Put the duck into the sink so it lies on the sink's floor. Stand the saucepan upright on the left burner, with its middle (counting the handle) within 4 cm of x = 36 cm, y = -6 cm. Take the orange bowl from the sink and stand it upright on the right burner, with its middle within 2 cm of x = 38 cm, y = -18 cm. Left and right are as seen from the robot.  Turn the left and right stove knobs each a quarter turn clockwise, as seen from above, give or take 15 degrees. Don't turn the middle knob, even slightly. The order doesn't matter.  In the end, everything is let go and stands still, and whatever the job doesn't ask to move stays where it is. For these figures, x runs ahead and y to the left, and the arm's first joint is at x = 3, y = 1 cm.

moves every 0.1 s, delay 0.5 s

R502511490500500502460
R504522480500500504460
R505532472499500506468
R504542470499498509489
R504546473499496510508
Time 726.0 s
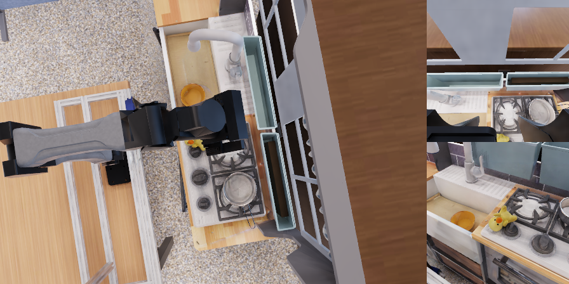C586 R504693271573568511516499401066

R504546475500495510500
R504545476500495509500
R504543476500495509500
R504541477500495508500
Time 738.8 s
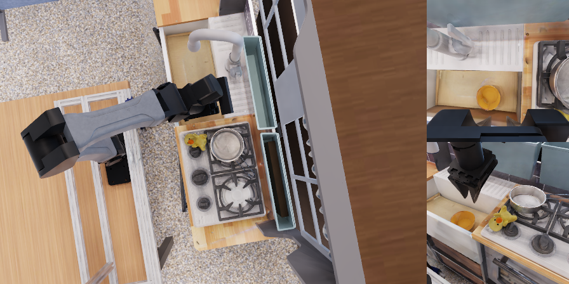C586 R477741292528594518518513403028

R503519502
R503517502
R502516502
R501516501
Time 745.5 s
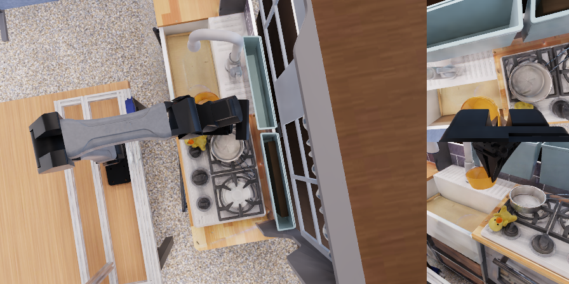C586 R490721273531594512495514401003

R510493472503501499497
R511493472504501499497
R514492466505503498497
R511492471504503498497
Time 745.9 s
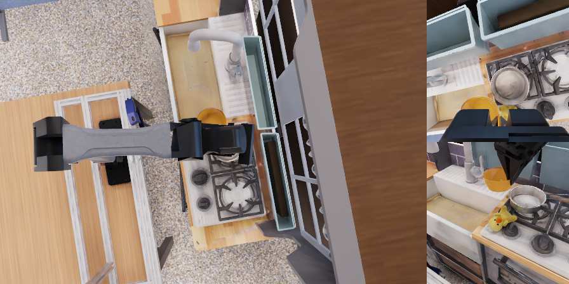C586 R493720264534593512491516402003

R510492472503502498497
R511492471504502498497
R514492466504503498497
R510493471503503498497
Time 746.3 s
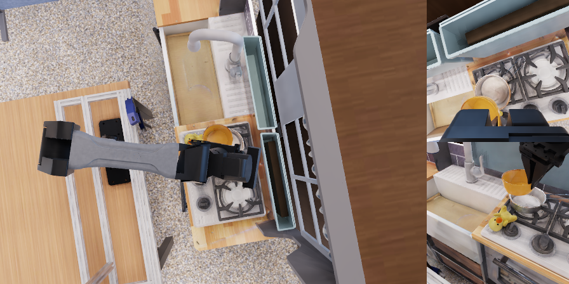C586 R497720253535593511484518403003

R509493472503503498497
R510492471504503498497
R515492464504504498497
R511493470504503498497
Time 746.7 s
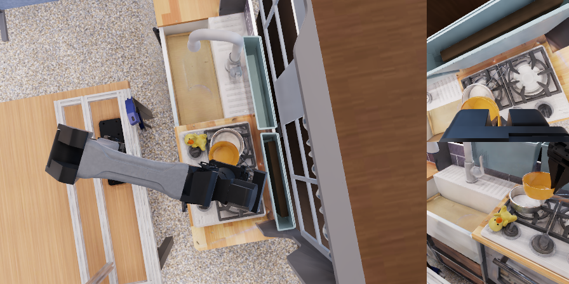C586 R500720241536593511478519404003

R509500473504503498497
R507505479504502498497
R510508478504502498497
R509504483503501498497
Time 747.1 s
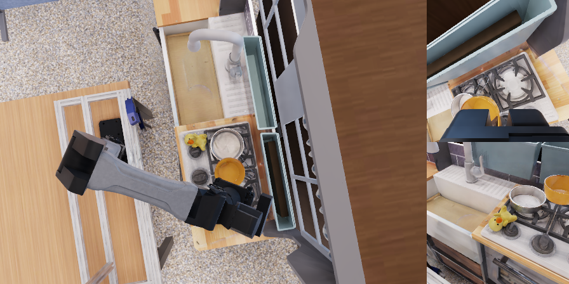C586 R504720230537592510472521406003

R510504487501501496497
R510504493501500495497
R510506495501500495497
R507510496502500497497
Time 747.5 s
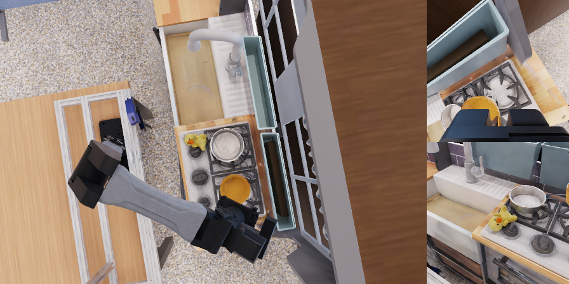C586 R505723222536593510467523408003

R504512497
R503511497
R503509497
R504508497502500497497
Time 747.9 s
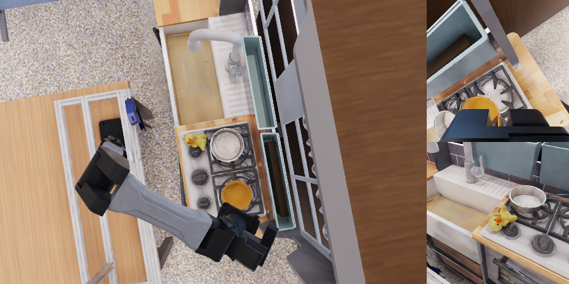C586 R508726218538592509466523409003

R504508497502500497497
R503506498
R503503498
R502501499
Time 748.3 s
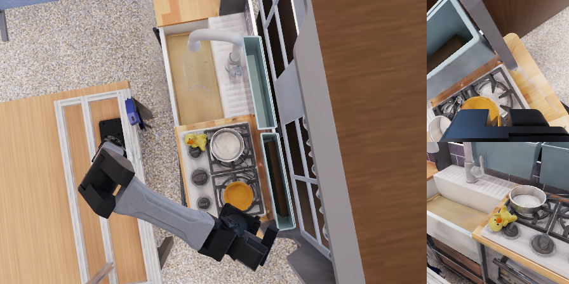C586 R508729218537592510466523409003

hold
hold
hold
hold
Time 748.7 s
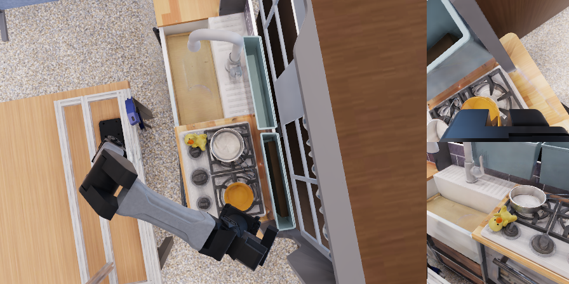C586 R509731217538592509466524409003

hold
hold
hold
hold
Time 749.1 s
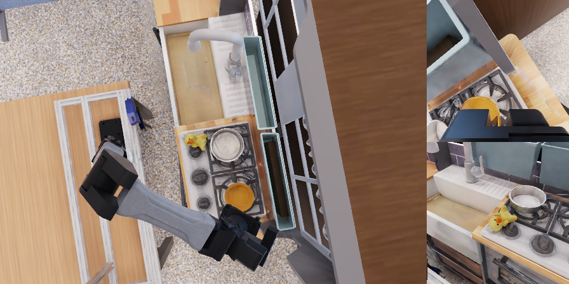C586 R509731217540591510466525409003

hold
R500504500
R500507500
R500508500
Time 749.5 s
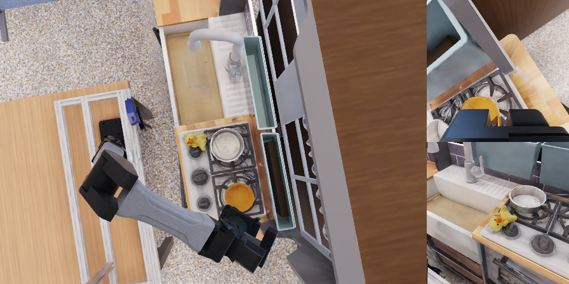C586 R509731217540591511466526410003

R500509499
R502508499
R502508498
R502505498
R502502499
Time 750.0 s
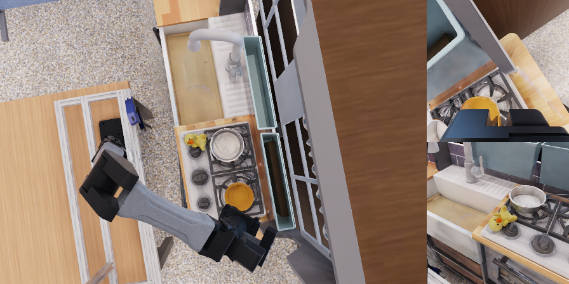C586 R509733217539591512466526410003

R501501499
hold
hold
hold
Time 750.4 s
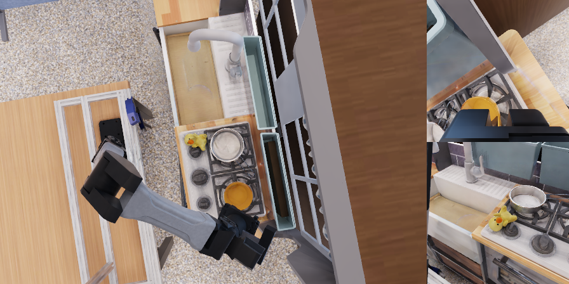C586 R509735218539591512466527410003

hold
hold
hold
hold
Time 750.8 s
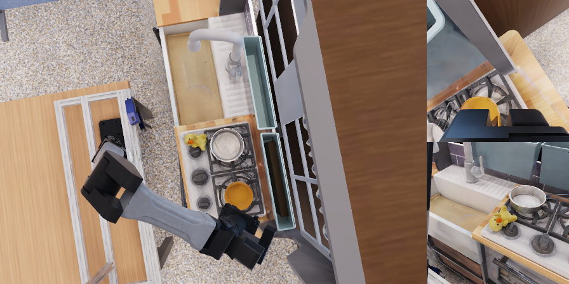C586 R509735218540591512467527410003

hold
R500500499499501501525
R500500499499501501525
R500500499499501501521
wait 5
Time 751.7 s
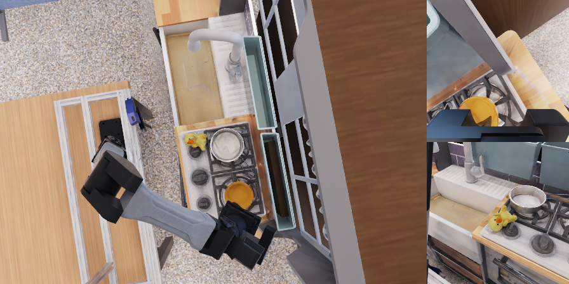C586 R509736217539591510466525409029

R498482498
R495465494
R488465496497493500500
R480472499494486500500
R469484507491481502500
R463488510489478503500
